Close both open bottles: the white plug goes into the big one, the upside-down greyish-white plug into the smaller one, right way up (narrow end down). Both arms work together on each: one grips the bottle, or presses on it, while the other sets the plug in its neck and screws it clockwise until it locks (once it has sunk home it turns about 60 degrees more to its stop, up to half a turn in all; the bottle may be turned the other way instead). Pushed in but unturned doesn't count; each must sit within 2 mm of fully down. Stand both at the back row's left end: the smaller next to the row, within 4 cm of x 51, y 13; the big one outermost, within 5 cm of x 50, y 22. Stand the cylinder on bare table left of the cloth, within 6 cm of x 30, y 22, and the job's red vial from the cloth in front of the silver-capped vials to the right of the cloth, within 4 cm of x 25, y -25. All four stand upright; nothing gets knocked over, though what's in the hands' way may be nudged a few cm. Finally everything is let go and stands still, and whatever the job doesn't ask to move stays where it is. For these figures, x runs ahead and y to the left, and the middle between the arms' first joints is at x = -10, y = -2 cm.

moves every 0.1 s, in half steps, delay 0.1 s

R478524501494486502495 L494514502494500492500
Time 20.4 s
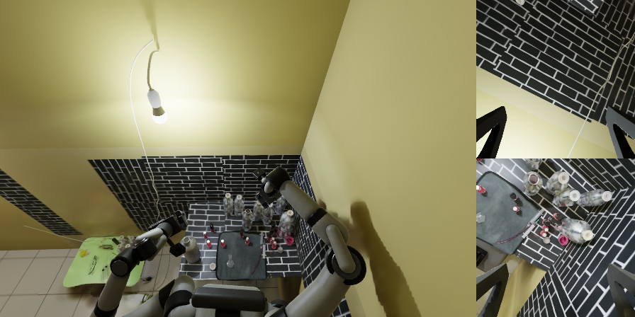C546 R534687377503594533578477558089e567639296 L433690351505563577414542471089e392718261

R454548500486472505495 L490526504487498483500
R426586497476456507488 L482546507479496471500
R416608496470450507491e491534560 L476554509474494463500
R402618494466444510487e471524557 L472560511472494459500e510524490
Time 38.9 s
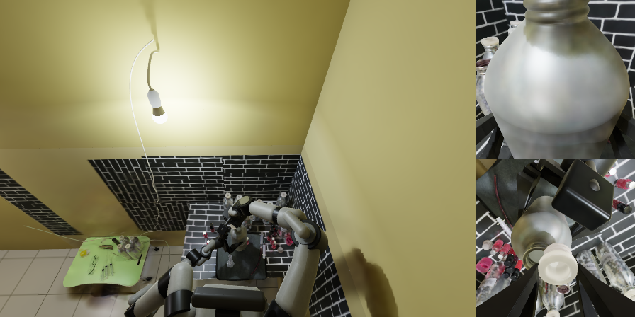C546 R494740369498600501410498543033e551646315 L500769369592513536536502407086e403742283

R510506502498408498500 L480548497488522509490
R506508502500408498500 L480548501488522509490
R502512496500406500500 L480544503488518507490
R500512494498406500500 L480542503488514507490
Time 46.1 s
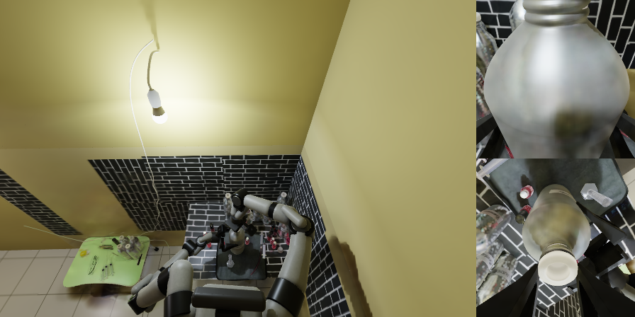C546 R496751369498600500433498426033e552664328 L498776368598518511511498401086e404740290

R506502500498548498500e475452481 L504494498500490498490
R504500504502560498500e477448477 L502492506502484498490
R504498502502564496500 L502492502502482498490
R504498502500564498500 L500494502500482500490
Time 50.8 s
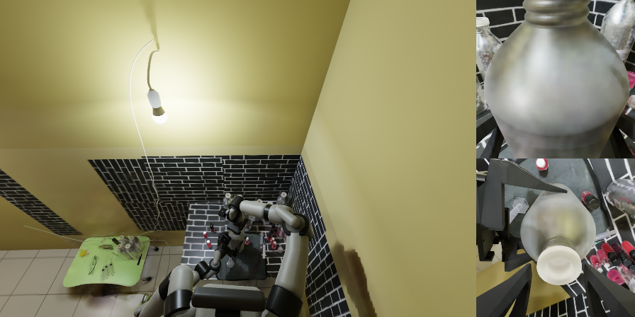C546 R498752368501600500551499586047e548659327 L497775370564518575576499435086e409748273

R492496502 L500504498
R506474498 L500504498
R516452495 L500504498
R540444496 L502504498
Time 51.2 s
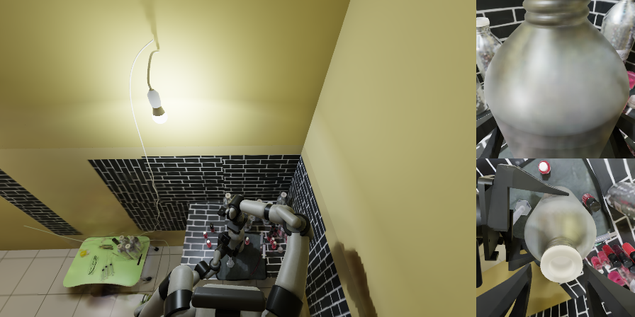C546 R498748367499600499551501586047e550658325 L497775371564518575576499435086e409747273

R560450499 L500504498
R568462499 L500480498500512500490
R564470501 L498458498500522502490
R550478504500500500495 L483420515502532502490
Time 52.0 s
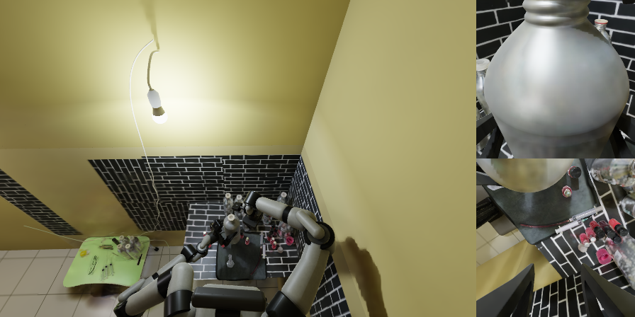C546 R517738368500600500551501586041e560652316 L486756381579516559560499420086e396733284

R517550517496500490500 L394494597498488504490
R499580516491498486500 L399488603500484502490
R483596513489496486500 L403484607502482500490
R479598515491494484500 L401492611502480500490
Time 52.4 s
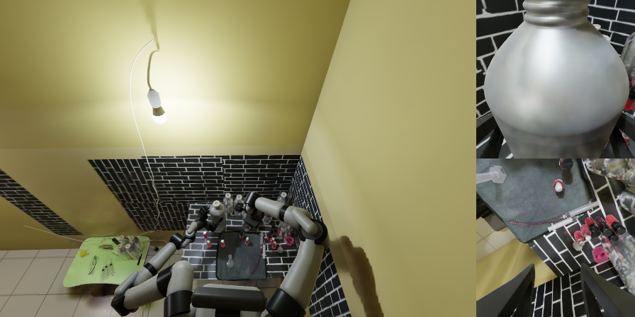C546 R519750373507600496551500586041e556658322 L465756401572519567568498427086e395730290

R481598513491494484500 L403498611502478500490
R481598513491496484500 L407518606502476500490
R481598513491496484500 L411538602502476500490
R478610509494496492500 L432566579500480500490
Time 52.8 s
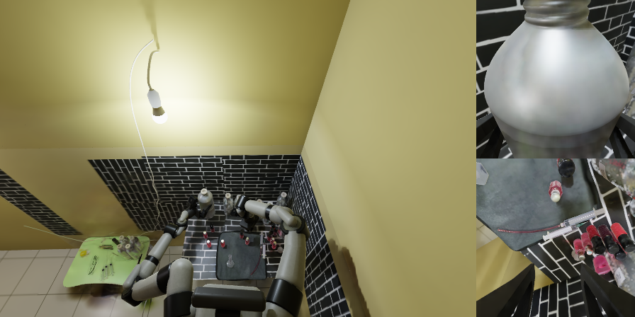C546 R516769377518598491550498587041e546672332 L446762421561519577579499438086e401734298

R472622501 L453586560500484498490
R478606499e459572516 L476574539500490498490
R482584501e462558510 L487558527500492498490
R482548503 L493528520e535518520
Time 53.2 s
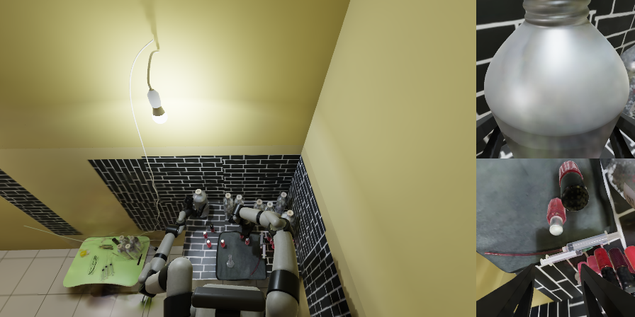C546 R514790377519597488550501587041e538686336 L438780429553520582584499446086e411740305

R484530503 L495514518e529514519
R490514502 L495510512
R494504504 L492516508
R496500502 L492510506
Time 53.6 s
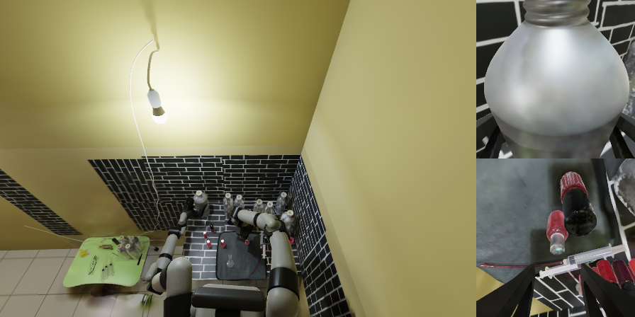C546 R512794377519597488549501587041e536689337 L439783431554518583584499446086e415743307

R496500502 L492506504
R496500502 L492508500
R496500502 L492506500
R496500502 L492508498
L492508500
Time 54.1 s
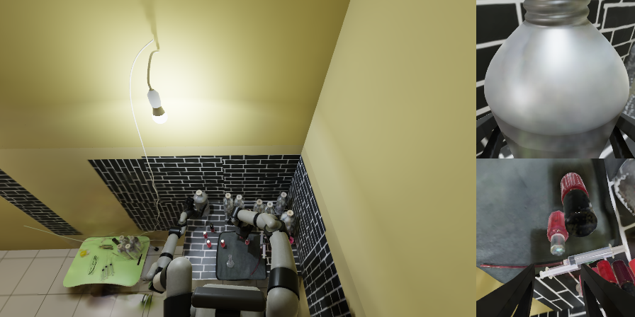C546 R512794378519598489549501587041e536689337 L439783431554517583584499446086e416743308

L494506500
L496504500
L496504498
L496504498
L496504500
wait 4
R502520500502512500500 L502502498500500500514
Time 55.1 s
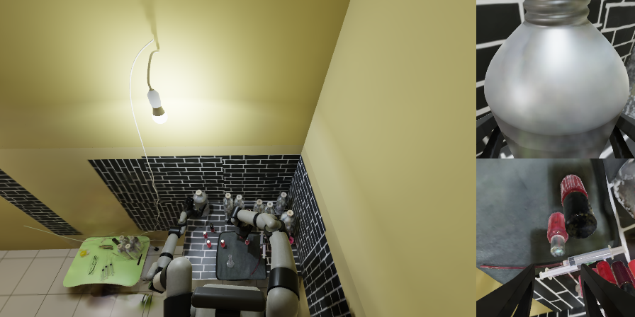C546 R512794378519598489549500587041e536691337 L438783431553518583584499446086e416743308

R504540500502524502500 L500500500500500500505
R507548488498518502500 L502502498
R509542484496506500500
R504528490 L489496478
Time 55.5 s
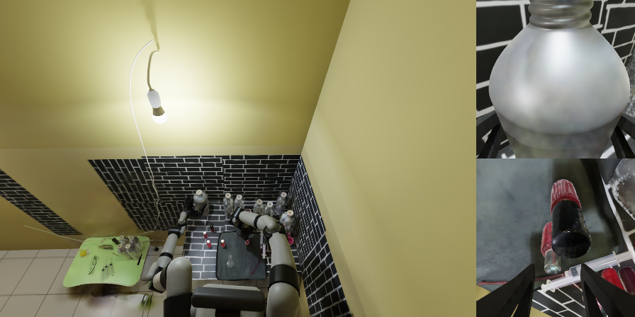C546 R512801378517598489558499582041e535696337 L438782432553517583584500446089e414742306

R504520494 L478490459
R504512494498500498468 L465490436
R506506496498500498468 L464496418
R504502498498500500482 L499510400494512502489
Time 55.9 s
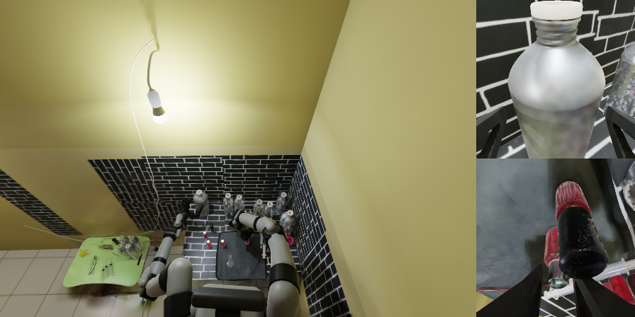C546 R512804378517598489558499582015e535698337 L433776422553516583584500446089e408741297

R506500496498500500495 L533524392494522504489
R506500496498500500495 L555528389496526502483e475498427
R506502496498500500495 L563524391496526502489e481498429
R510476492498500500504 L563524393496526502483
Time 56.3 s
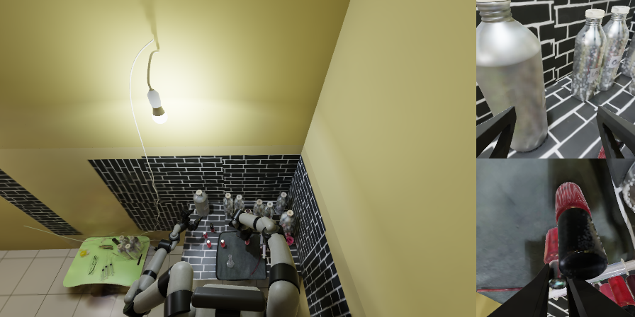C546 R513804378517598489557499582015e536696337 L441779402565519574575500434066e400739283

R518448489 L565522391496526502490
R549438478502498498500 L561520393498524502487
R585442470504496496500 L565520393498526502493
R620466452500492496500 L565522393496526502500
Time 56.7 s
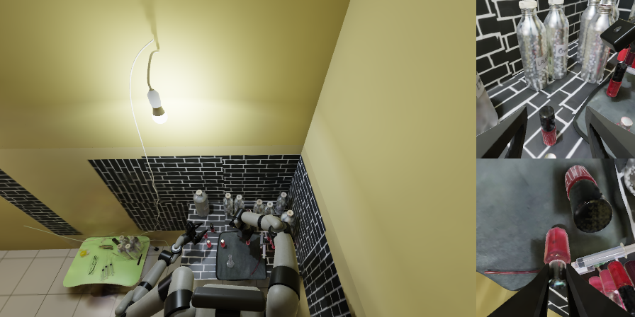C546 R518794372517598489554500584015e545689335 L453782382576520561562501422047e396736274

R636480446502490498500 L567520393496526502500
R635488440500490500500 L567518395496524502500e492486462
R630488444502490500500 L567516395496524502500e494488466
R596520462502494500500 L567516395496524500500
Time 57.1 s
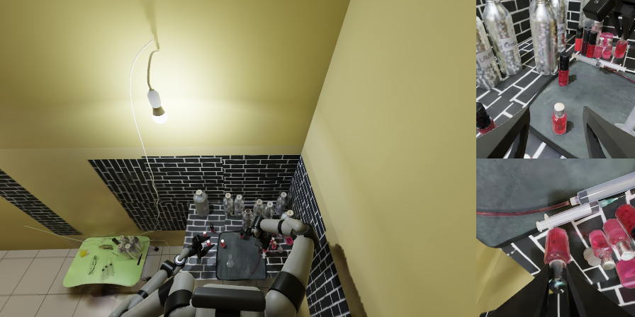C546 R544793359519598490546500589015e561680328 L466785362585523548549501413047e394732267

R563550471 L565516399496524500500
R525556483 L550512420496518500500
R513548487 L541506438498514498500e485478513
R510532502 L528506457498510498500e485476523
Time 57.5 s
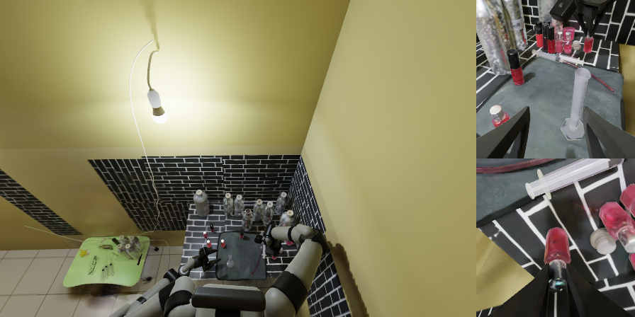C546 R553803354518598489546501589015e566682325 L477788344591524535536498407047e392730265

R504524504 L517502475500506500500
R498514504 L504496496
R498506506 L506496496e496494508
R498500506 L506496496e496494508
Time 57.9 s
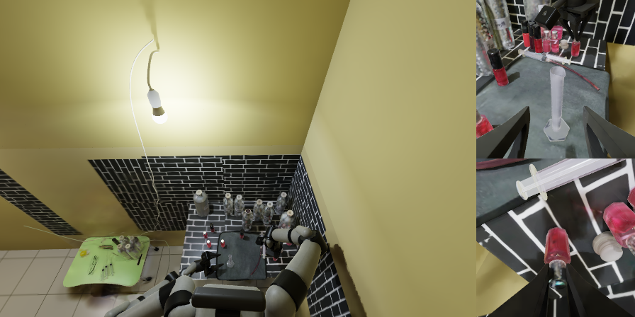C546 R553805355518598490546501589015e566685325 L478788343591524534535499406047e391728267

R498500504 L504498496
R498500504
R498500504
hold
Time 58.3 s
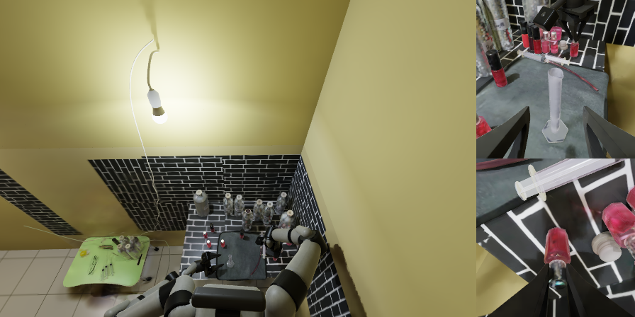C546 R553805355519598490546500589015e566685325 L478787343591524533535499406047e391727268

hold
hold
R500500500500500500519 L524506507
R500500500500500500519 L545510518
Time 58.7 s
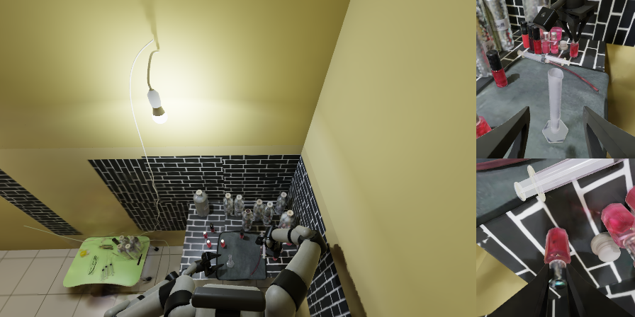C546 R553805355519598490546500589020e566685325 L480788343591524533534500406047e392730267

R500500502500500500513 L549510526
L541508528
R500468502 L527510519e520526509
R500438500 L519508513e513514511
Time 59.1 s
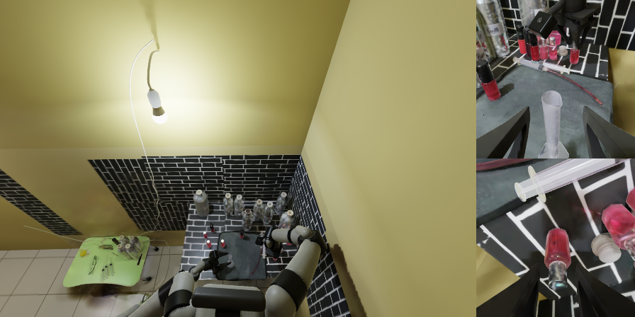C546 R552802356518598492544499590032e566682325 L490789346592522533534499406047e398737266

R517446527502496504500 L504508510498500504461
R546474552502496506500 L500506508498500502461
R561502557502494506500 L500504502498500502475
R556512547500494506500 L500504502498500500495
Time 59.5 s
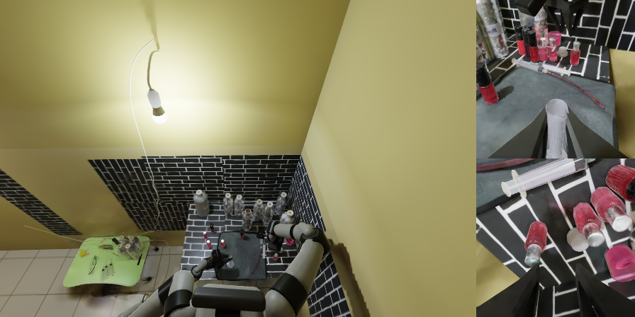C546 R557797365515599495541499591032e567678324 L490789347592523533534500406014e399738267

R533520525 L498506500498500502495
R514526499 L498504500498500500494
R499520488 L482486505
R498510494 L466464510e459450526
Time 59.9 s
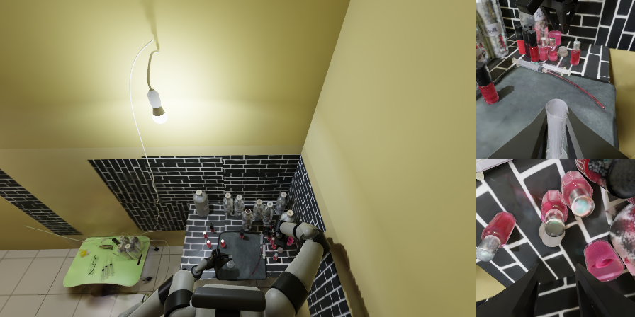C546 R562801368514599494540500592032e567680324 L490789347592523533534498406014e397736269

L419474522e448428536
L381490531
L358510537
L363512528
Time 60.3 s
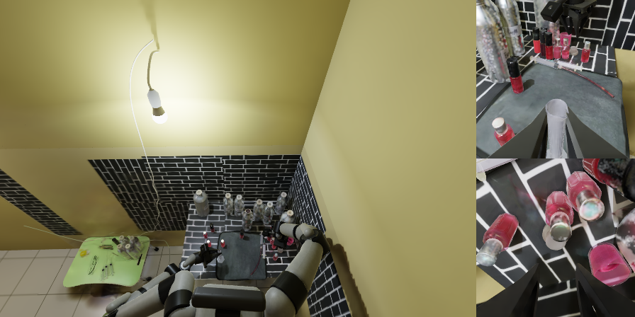C546 R563801368514599494540500592032e567681324 L468785354591523533534499406014e390726274

L372508542
L373506560
L400494581e522546505
L420484598506498500490e533560517
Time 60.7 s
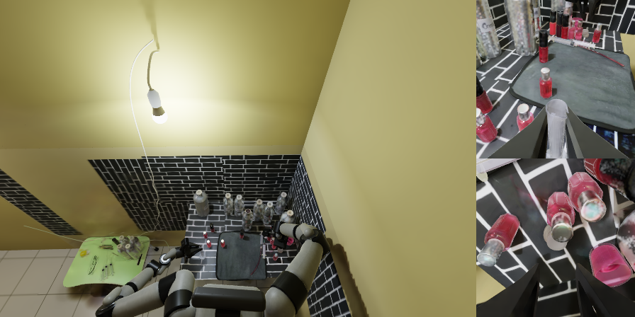C546 R562801367514599494540500592032e567681324 L443788364591526531533498406014e389724278

L455496572
L476510545
L493522516
L498526504
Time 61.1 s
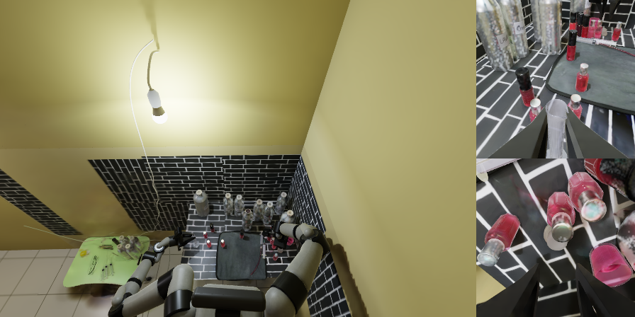C546 R562801367514599494540500592032e567681324 L436789375591524533534500406014e394732281

L502512500
L502504500
L500504498
L500504498
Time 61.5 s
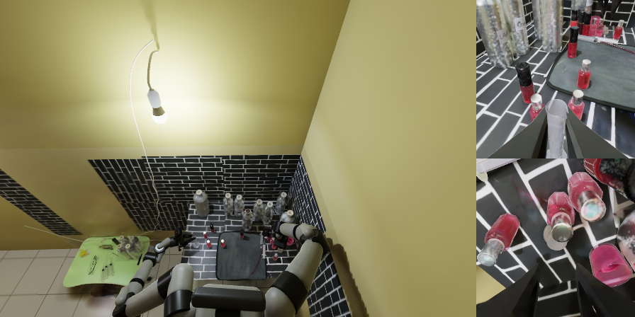C546 R562801367514599494540500592032e567681324 L437790375591524533534500406014e396734282

L500504496
L500504496
L500504498
hold
L500504498
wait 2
R500524498500496500500 L500502498500500500526
R502548498500492500500 L500502498500500500526
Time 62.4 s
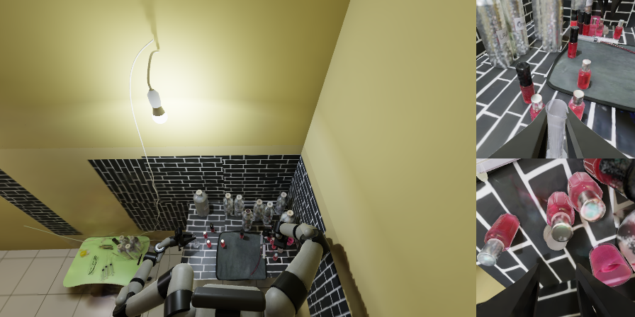C546 R563802369514599495539499592032e567683324 L437791375591524533534500406019e396734282

R504560492500494500500 L500500500500500500520
R501558486 L502494502
R502540494 L498474502
R502528498 L494454500
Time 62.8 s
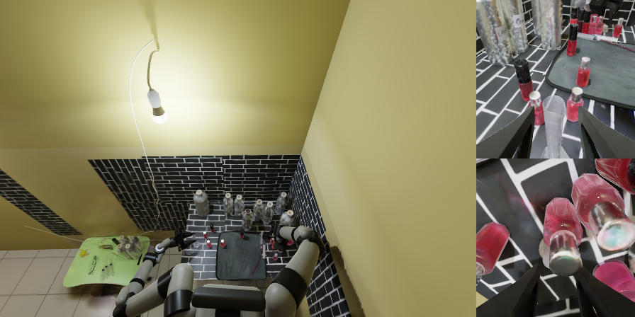C546 R564812367514599494537500593032e566689326 L437791374592524532533499406039e394732282

R496514502502500500481 L496440504
R496504504502500500480 L500440506
R498502502502500500490 L520454505500498504500
R498502502502500500493 L532474505496496506500
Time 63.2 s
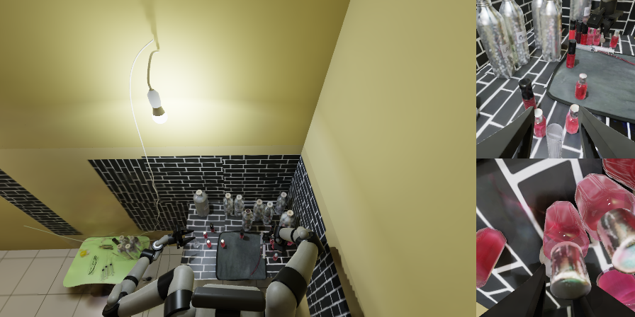C546 R564813367514599494536500593020e565690326 L437779375591525534534501406039e390725281

R500470500500500500493 L544484506496498504500
R502440500500500500493 L546486508496498506500e498498498
R502406500 L548486510498498506500
R512390497 L549482512500496506500
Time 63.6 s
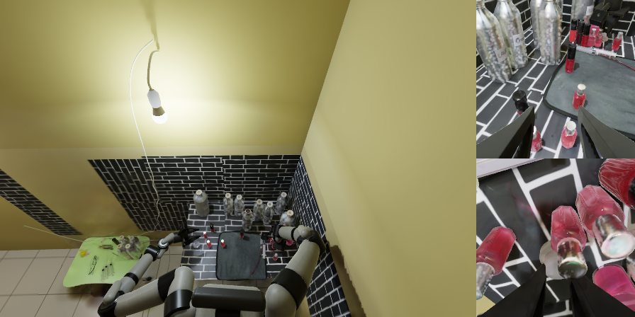C546 R562804368513599496534499594020e566684325 L447777376589529534536500407039e388722281

R465416488 L548494508498496506500
R415446486 L552494504498498506500
R371494490 L550496506
R356524495 L548498504500498502500
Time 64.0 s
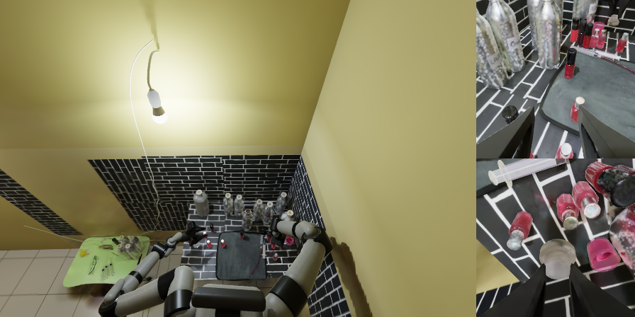C546 R550791367514599496536499593020e564676325 L456777377587533535538499407039e389724281

R364556498 L548504500
R380574499 L546504498500498502500
R406570500 L544508498
R420558496 L542510496
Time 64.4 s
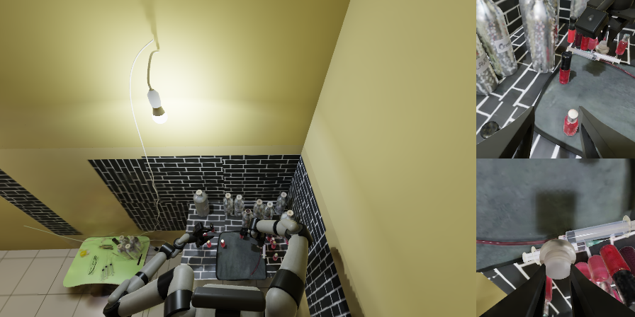C546 R524804369514599496535499594020e552689332 L466781375586535536539499408039e392728281

R454544494 L542512494500498500500
R478536497 L542512494
R494530496 L542512494500498502500
R498528498 L540512494
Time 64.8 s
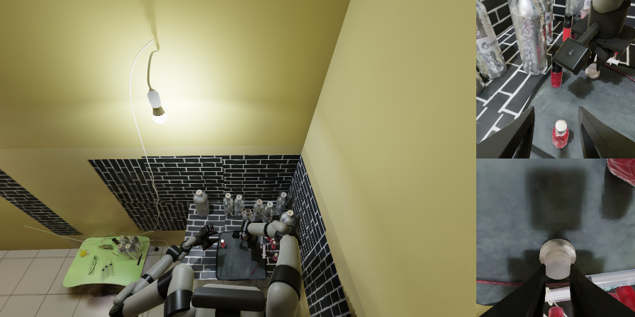C546 R520811368514599494536500593020e547696334 L473785373586536536540498408039e395733281

R498516498500500500516 L542512492500496502500
R498506498500500500516 L542514492500494502500
R498502498502500500511 L546516490500494504500
L546518490498494504500
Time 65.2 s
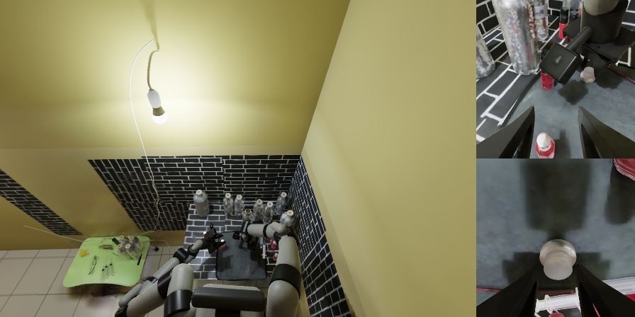C546 R520812368515599495536500593034e546697334 L481789370584539538542498409039e399737280

R498472498 L547516488498494504500
R500440498 L546514490500494504500
R518400507 L546514490500494504500
R547378518 L543518488498494506500
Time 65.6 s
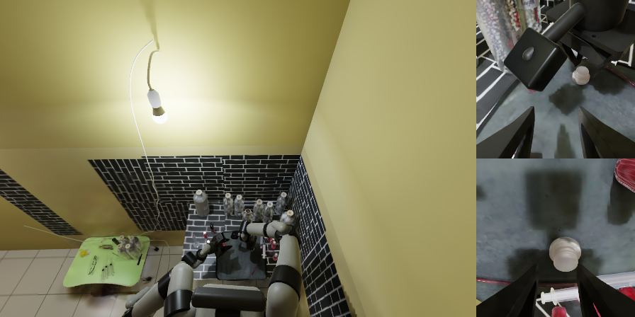C546 R518803368513599496534500594034e549689333 L490794367581543540545498411039e403743279

R555376518498488500500 L543518488498494506500
R549382516498470504500 L546516490498494504500
R539396520498440510506 L544516492500494504500
R535404520497420512506 L542518490500494506500
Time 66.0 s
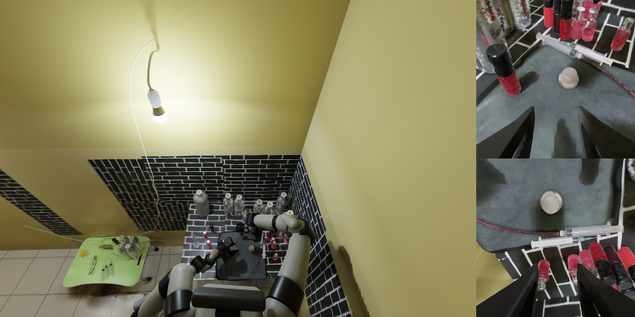C546 R526780371509600496511503599037e555669327 L500798363578546542548498412039e409748278

R535408520497412512507 L540526492498492506500
R531408519497410514505 L542526494496492506500
R531410519497414514506 L538524504498494504500
R535414520497418514500 L537520514
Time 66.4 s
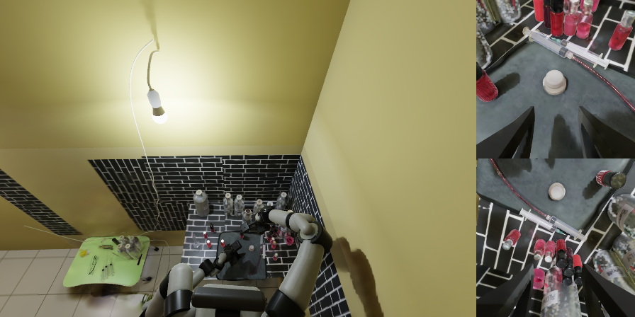C546 R529762375499600496446503584045e560655317 L509804360575550543551498414039e416752278

R533432519496436510500e527496481 L531518525
R523448515498452508500 L533514527
R514472505498470506500 L523510521
R516490499496482502500 L517504517
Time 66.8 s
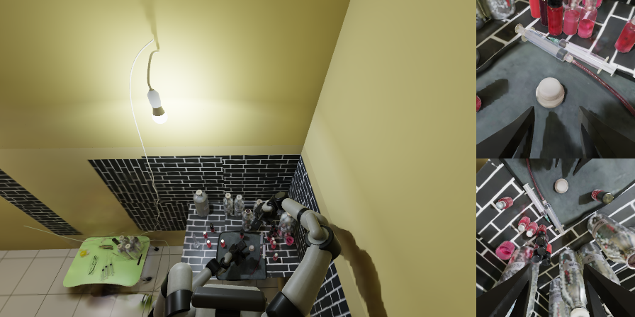C546 R533750378495600494417499556046e563653313 L515809364574551544552499415039e423756280

R510496498498494500500 L509498512e514508499
L504496508e510504496
L500496504
L496498504
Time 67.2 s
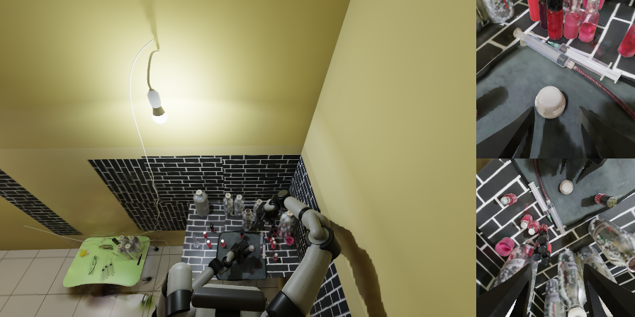C546 R534750378495600493416499554046e563654314 L516809365574550544552499414039e425757281

L496498504
L496498504
L496500502
hold
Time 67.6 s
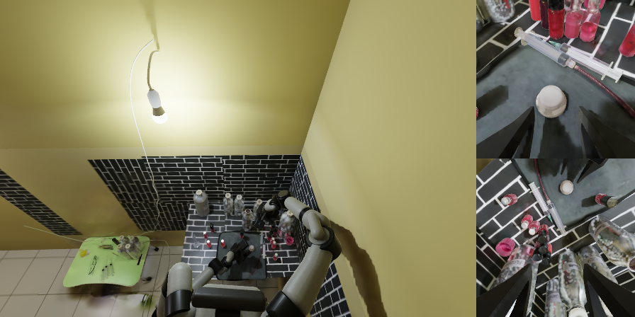C546 R534750378494600493416499554046e563654313 L516809365574550545552499415039e425757281

hold
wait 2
L515506513
L527514527
L531516527
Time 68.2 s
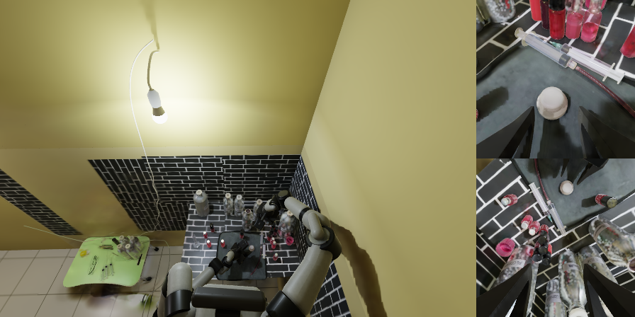C546 R534750378494600493416499554046e564654313 L518811367574551545552499415039e427757282

L527508521
L518504509
L512504501
L508502500500502500475
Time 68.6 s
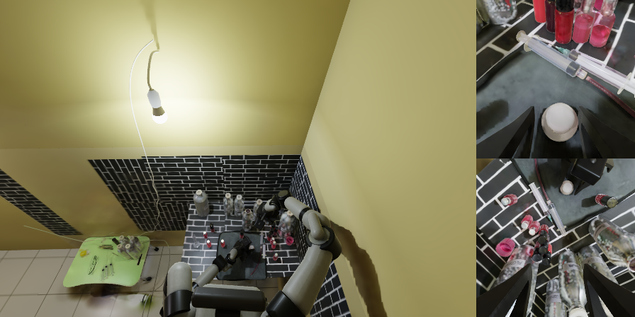C546 R534750378494600493416499554046e564654313 L521812370574550545553499415039e431759284

L508500500500502500475
L506500498500502500487
L506500496500502500494
L504502496500502500494
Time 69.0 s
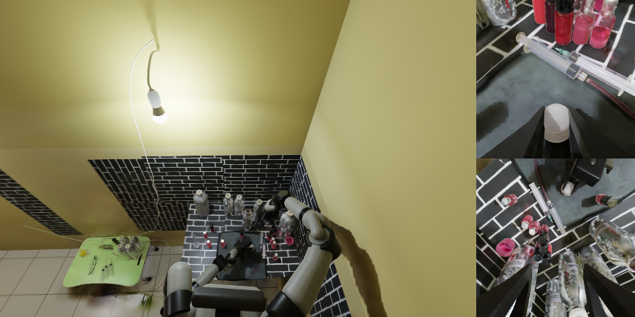C546 R534750378494600493416499554046e564654313 L521812370574550545553499415020e432759285

L504502496500502500494
R492498500502498504500 L494482494500500500504
R484496499504498508500 L486460491
R472492497509498514500 L463446478
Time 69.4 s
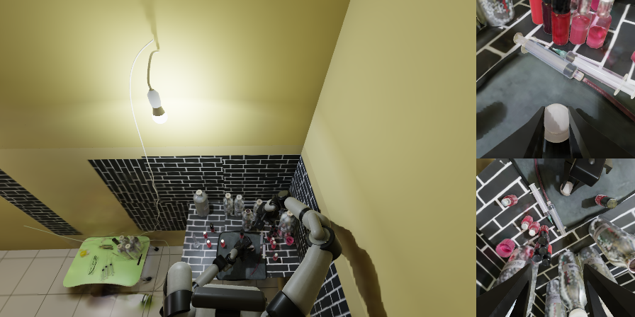C546 R533750377492599493416497554046e564653313 L520808369574550545552500414020e428757283

R464488498513496515500 L444444465
R456484500515496519500 L432452467491500486500
R452484498517496523500 L429454479485498473500
R450486498519496525500 L448456496478498453500e476494457
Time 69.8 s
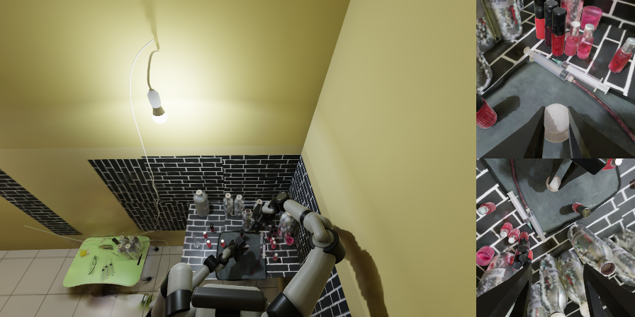C546 R524747377479598502416481551046e566652310 L508797365579544543552490415020e419754278

R448488498519496523500 L472458499471500435500
R448494498517496523500 L476462511469498427500
R446496498517496525500 L473466517467498429500
R446500498519496525500 L473462521469498429500
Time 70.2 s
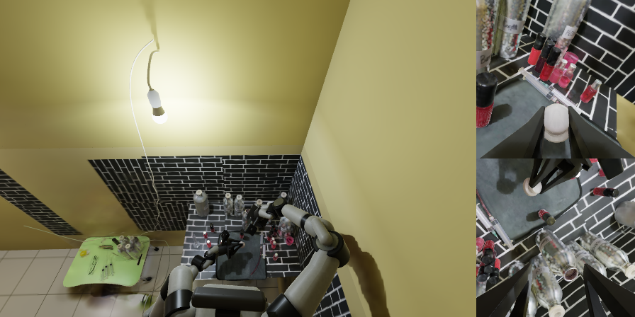C546 R511745377461590516421458544046e567652309 L502786368593505536533445423020e420756273

R446504498517496525500 L473458523469498427500
R444510499517496525500 L469460525469498427500
R446512500517496525500 L467460526467498429500
R444512497515494523500 L465456528467500431500
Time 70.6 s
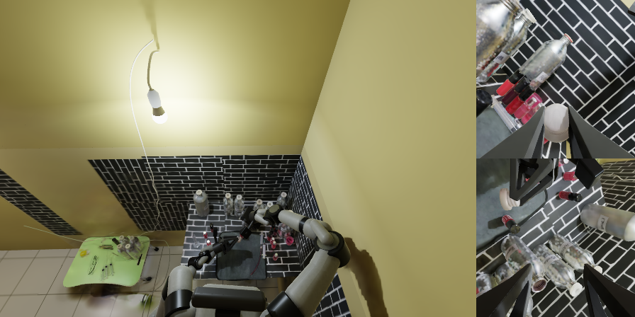C546 R501746377446580526429440536046e569655310 L496778372585467541498420440020e426759274

R446512498515494521500 L463450530469500429500
R448512498513494519500 L459448532471500429500e541514514
R454510496511494518500 L459450532469502429500
R466510498507496512500 L459450532469502429500
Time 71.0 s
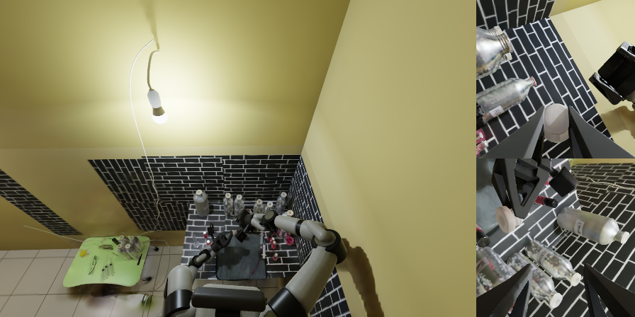C546 R494748378437571531435430530046e569659313 L489769377565442550461419456020e432761276

R472510501502498506500 L459452530469502429500
R476508503 L465462526475500441500
R480506505 L473472519480500453500
R486504505 L483486513485502471500
